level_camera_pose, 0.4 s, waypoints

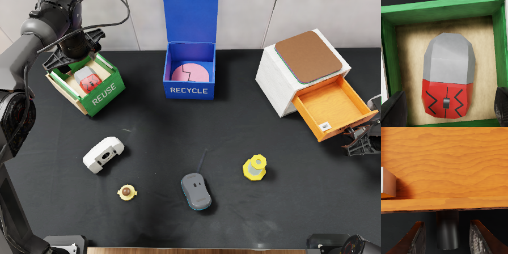R 367 618 278, -20 86 46, 92 0 38, 34. L -314 584 484, -24 95 20, 71 2 71, 67. Camera 718, -3 90 44, 100 3 0
R592655320480586546592500538034 L421646371476595520571502571067

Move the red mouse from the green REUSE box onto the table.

R594646316480586546592500539034 L421646371476595521571502571067
